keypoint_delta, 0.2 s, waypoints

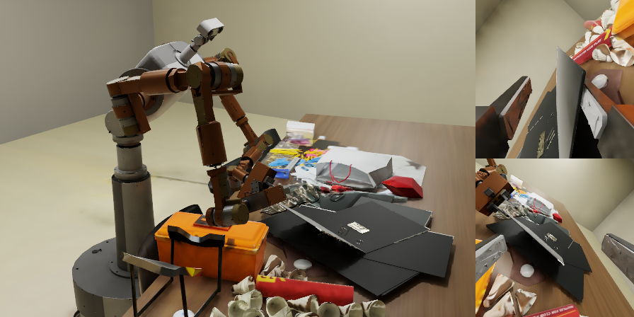R 101 588 1303, 56 17 81, 76 -50 -42, 84. L 126 721 1601, 52 0 -85, -49 82 -30, 36. Base. Camera 902, 0 34 94, 100 0 0

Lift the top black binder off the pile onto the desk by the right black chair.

R500500500500500500500500500 L507492505499493499499504499 B500500500
